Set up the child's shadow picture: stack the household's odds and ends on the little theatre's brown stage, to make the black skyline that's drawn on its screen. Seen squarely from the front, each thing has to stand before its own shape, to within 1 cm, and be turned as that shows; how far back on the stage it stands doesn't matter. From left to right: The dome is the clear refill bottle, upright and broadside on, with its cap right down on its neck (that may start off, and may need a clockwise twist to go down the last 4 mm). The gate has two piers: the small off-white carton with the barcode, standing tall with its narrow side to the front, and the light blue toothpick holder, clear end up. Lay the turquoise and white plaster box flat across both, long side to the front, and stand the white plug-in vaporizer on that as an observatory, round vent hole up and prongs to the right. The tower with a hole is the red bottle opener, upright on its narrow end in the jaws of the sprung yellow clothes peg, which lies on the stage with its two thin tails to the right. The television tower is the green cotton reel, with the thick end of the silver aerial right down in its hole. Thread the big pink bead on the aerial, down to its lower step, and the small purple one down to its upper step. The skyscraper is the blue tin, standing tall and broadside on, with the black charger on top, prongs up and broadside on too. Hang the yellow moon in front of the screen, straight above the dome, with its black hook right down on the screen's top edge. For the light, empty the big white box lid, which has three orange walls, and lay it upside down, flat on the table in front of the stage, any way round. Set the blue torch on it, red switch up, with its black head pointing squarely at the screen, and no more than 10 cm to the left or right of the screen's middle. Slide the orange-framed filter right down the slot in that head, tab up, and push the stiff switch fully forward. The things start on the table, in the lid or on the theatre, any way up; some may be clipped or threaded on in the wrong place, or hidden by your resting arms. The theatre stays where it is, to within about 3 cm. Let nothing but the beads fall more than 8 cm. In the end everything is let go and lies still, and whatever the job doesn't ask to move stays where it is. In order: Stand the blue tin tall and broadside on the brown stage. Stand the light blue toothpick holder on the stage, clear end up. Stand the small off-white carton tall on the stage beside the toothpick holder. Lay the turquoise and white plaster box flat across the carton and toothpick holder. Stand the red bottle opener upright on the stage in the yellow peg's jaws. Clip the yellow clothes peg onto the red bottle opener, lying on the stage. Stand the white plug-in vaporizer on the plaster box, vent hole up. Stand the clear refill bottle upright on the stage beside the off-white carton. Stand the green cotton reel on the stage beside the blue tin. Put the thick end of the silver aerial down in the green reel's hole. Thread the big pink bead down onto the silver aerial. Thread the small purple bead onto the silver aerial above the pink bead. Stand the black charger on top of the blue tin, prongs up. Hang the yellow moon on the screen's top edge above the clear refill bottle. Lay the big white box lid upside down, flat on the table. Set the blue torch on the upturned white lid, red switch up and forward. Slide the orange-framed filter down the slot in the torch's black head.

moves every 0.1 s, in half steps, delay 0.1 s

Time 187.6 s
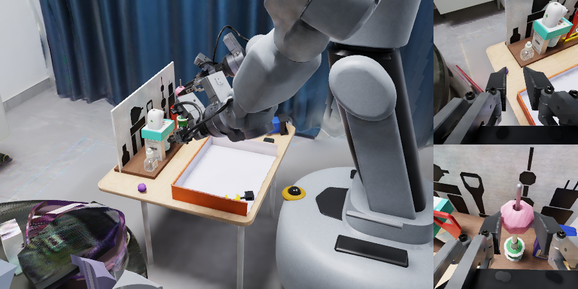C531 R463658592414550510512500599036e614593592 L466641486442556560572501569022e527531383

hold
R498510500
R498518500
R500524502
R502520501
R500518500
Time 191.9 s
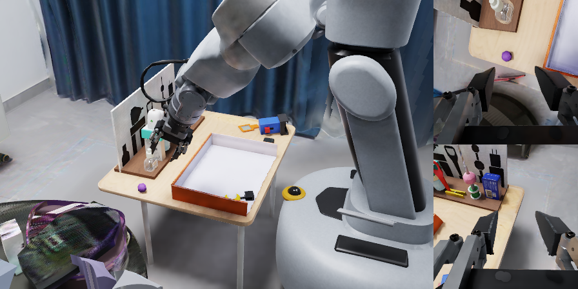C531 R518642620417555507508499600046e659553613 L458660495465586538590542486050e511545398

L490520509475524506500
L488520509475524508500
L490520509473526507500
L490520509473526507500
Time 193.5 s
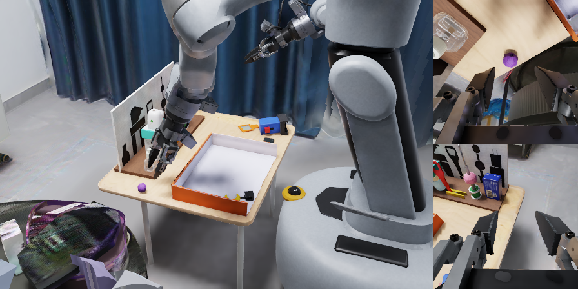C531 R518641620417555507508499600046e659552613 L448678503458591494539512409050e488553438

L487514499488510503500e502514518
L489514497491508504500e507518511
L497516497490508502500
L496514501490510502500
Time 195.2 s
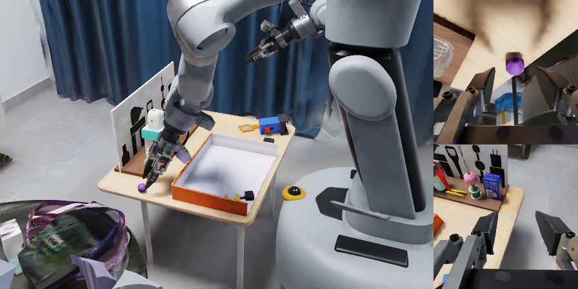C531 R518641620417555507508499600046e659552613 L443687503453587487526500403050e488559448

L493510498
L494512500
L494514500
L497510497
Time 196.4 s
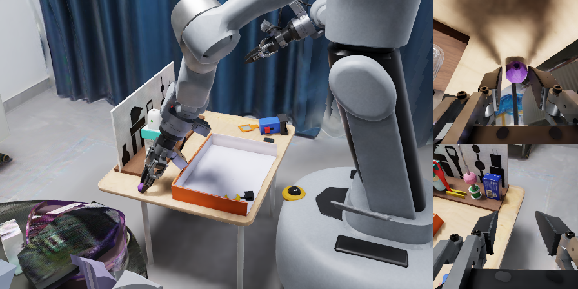C531 R518641620417555507508499600046e659552613 L440691503453587487526499403030e490563449

L500500498500500500484
L500500500500500500485
L500500500500500500492
L500500500500500500492
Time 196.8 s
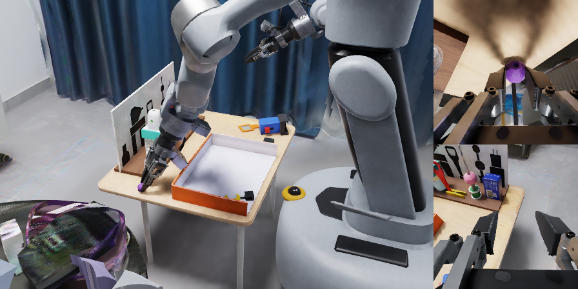C531 R518641620417555507508499600046e659552613 L440691503453587487526499403024e490563449

L500500500500500500492
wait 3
L500478500502498500490
L500454500
L499422511512492491490
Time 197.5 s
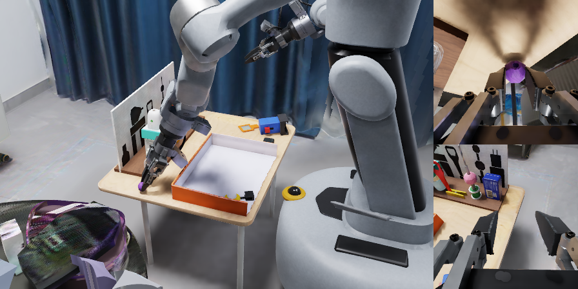C531 R518641620417555507508499600046e659552613 L441688502453587487527499404024e490561447

L506402523522486482490
L501396537526482481490
L512408549528482479490
L516420556528484479490
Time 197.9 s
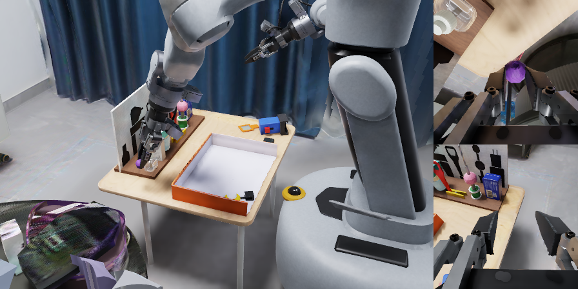C531 R518641620417555507508499600046e659552613 L442670506467594495538509408024e487551436

L511428553528482479490
L513438559528482479490e508500482
L511446559526482481490e507508488
L516458562526482479490
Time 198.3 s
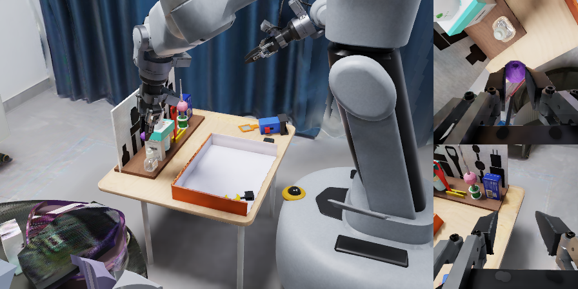C531 R518641620417555507508499600046e659552613 L445656518482598511553519417023e488548431

L517464560524482480490
L505478536514488488490
L508482539516488488490
L516480554522482480490
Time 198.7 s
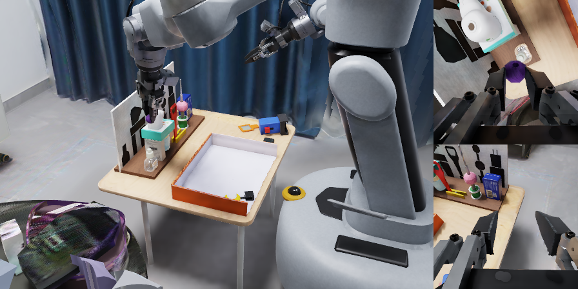C531 R518641620417555507508499600046e659552613 L448650528492597524564524427023e489550431

L505484536516488488490
L505486538516488488490
L516482554522484480490
L515478566526482479490
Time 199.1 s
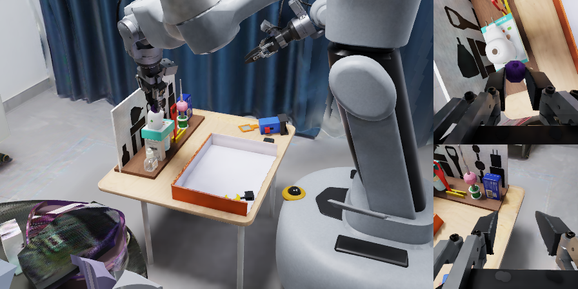C531 R518641620417555507508499600046e659552613 L451646538501593537574524438023e490553432

L512478565526480479490
L507490535514488488490
L507490537514490488490
L514482556522484482490
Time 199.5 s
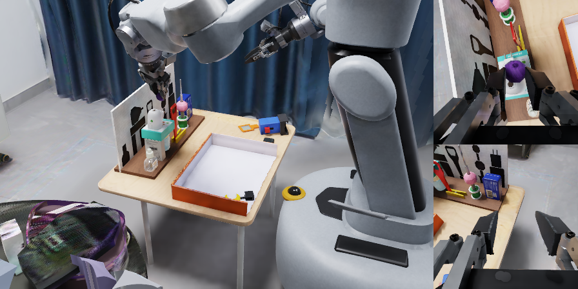C531 R518641620417555507508499600046e659552613 L454642550507586551583523450023e491557434

L510488541516488488490e515530511
L509490537513488486490e516530513
L512480557520484483490
L511488543516488488490
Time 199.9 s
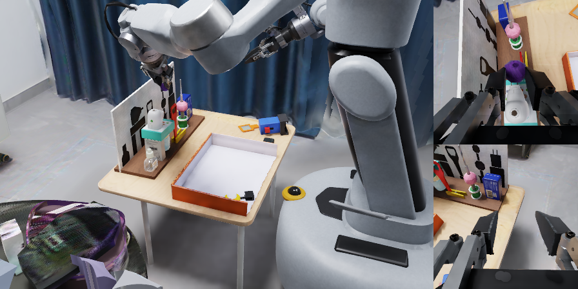C531 R518641620417555507508499600046e659552613 L457638560511577563590519462023e494563436

L510492541513490486490
L512484557518486483490
L513486550516488488490
L514492546513488486490
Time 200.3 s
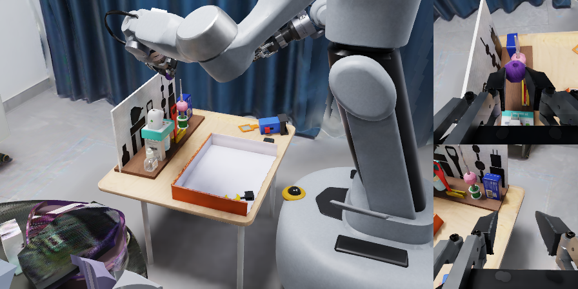C531 R518641620417555507508499600046e659552613 L460635571512567573595514472023e497568440

L511486559518486483490
L515488558517488485490
L513504550514488488490
L510512547514488488490
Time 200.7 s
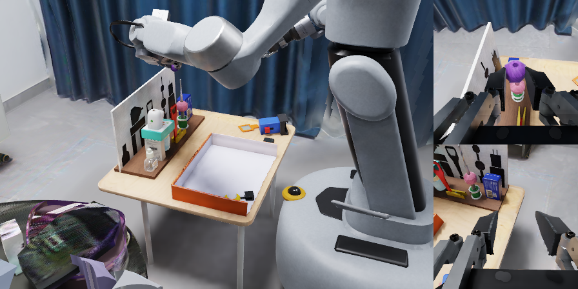C531 R518641620417555507508499600046e659552613 L463632583512557581598507481023e500574445

L515516542512492489490
L506514532508492492490
L502508524507494494490
L503514512
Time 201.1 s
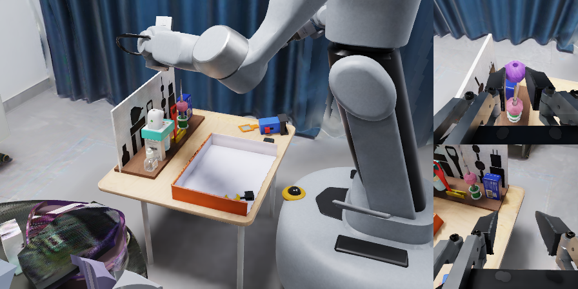C531 R518641620417555507508499600046e659552613 L465634591510549586599501487023e503578450

L498518500
L498520499
L500516500
L502518500
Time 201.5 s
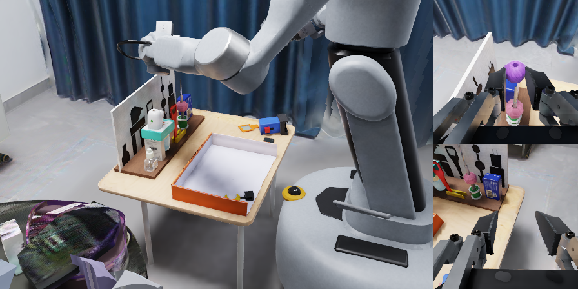C531 R518641620417555507508499600046e659552613 L465637592510548587599501488023e504580452

L500518498
L501520498
L502514500
L504508499
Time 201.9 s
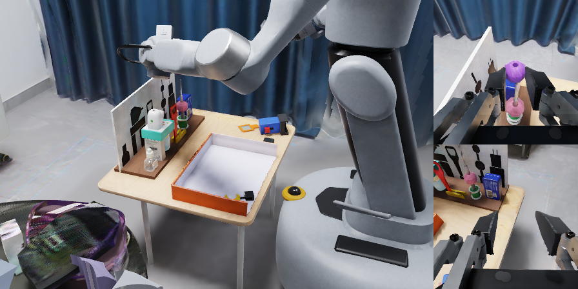C531 R518641620417555507508499600046e659552613 L465640592510548587599501488023e505580453

hold
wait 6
L500506502501502498490
L503512503505502495490
L498512500
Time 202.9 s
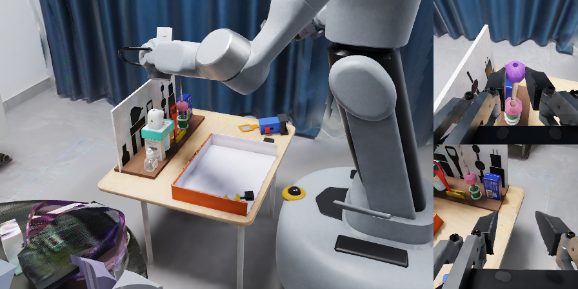C531 R518641620417555507508499600046e659552613 L466641592511548587599500487023e505580453

L496512499
L496508501
L499508502
L498510500
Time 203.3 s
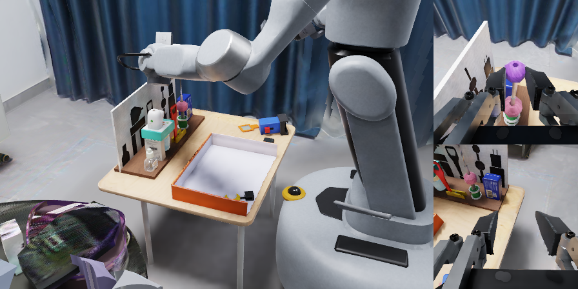C531 R518641620417555507508499600046e659552613 L466643592512546588599499487023e505581455

L498512500
L500510498
L500506498
hold
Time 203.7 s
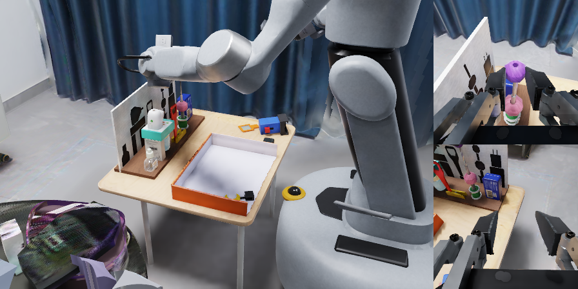C531 R518641620417555507508499600046e659552613 L466645592512546588599499487023e506581456

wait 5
L500516502
L502528500
L501532498
L499528496
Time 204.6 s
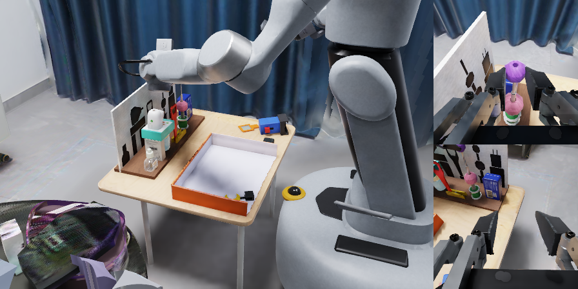C531 R518641620417555507508499600046e659552613 L466648592512546588599499487024e506582457

L500520498
L501518498
L501518498
L500518500
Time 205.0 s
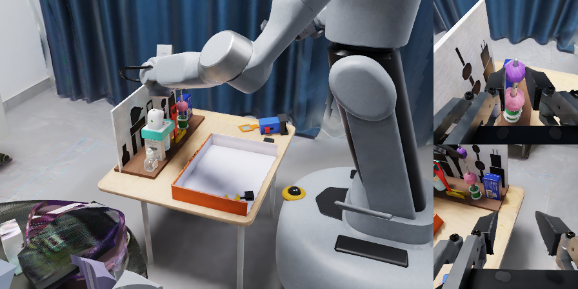C531 R518641620417555507508499600046e659552613 L466652592512546588599499487024e507582459

L500518498
L500512498
L500506498500500500514
L500502500502500500512
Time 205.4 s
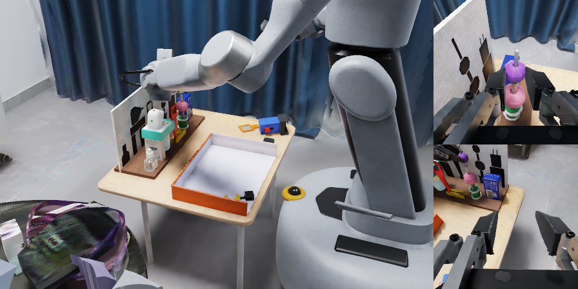C531 R518641620417555507508499600046e659552613 L466654592512546588599499487024e507583460

L500502500500500500509
Le493494498
hold
hold
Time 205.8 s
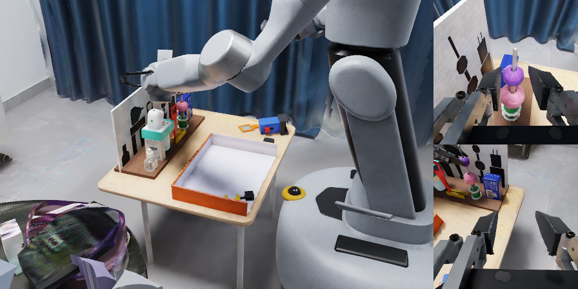C531 R518641620417555507508499600046e659552613 L466655592512546588599498487034e507582460

L498498499
hold
hold
hold
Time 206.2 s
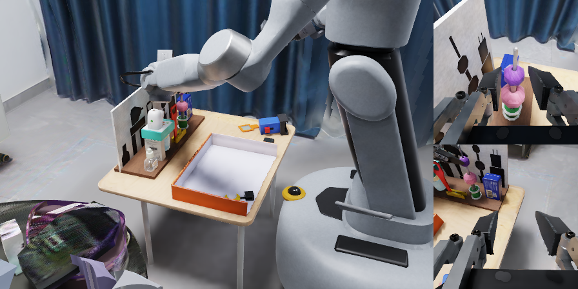C531 R518641620417555507508499600046e659553613 L466655592512546588599499487034e506582459

hold
R507514480490510492513 L497484486
R514528457482522486513 L495468472
R510524448481524490509 L493456456
R505518455484520492500 L499450453
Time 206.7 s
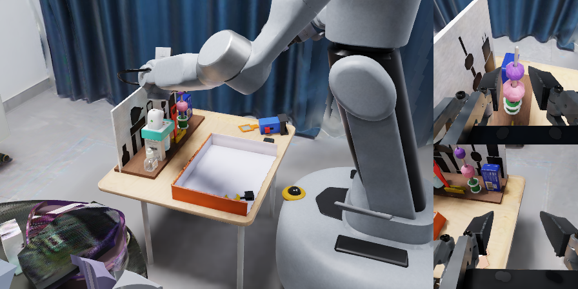C531 R521646616421561511518506598058e660556609 L465651587512547588599499488034e506581454

R504516468485518491500 L500452452500498502500
R501512471486516493500 L503466448
R503512470486516493500 L508478440500496502500
R503512472486518493500 L504486433499494502500
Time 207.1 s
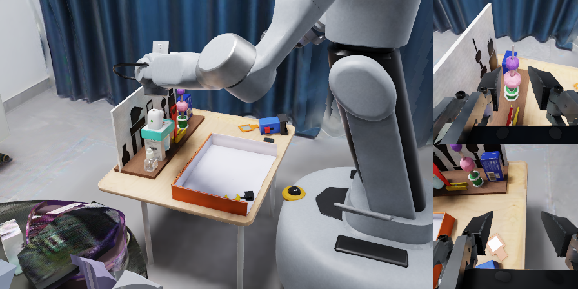C531 R523650609427567514532514594059e660562602 L464644576509547588599500490034e507579441

R501506479491512496500 L506488459
R500506482493510496500 L505488462499498502500
R503512481488516493500 L505490445497494505500
R503512472485518491500 L500494428497492505500
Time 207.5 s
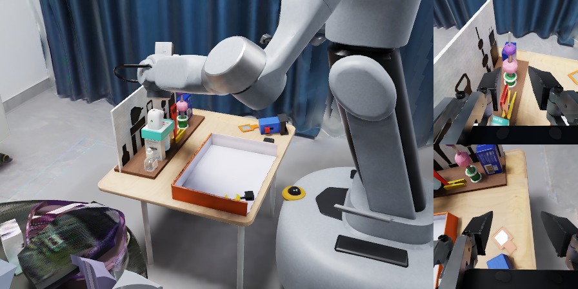C531 R524652605433572516542519589059e660566597 L464643564505549587600502493034e510577429

R500506482490510494500 L506492459
R498504482491510496500 L504492460499496502500
R504512483490516492500 L502492444497494505500
R502512477486518493500e487522483 L502498427497492503500e535482442
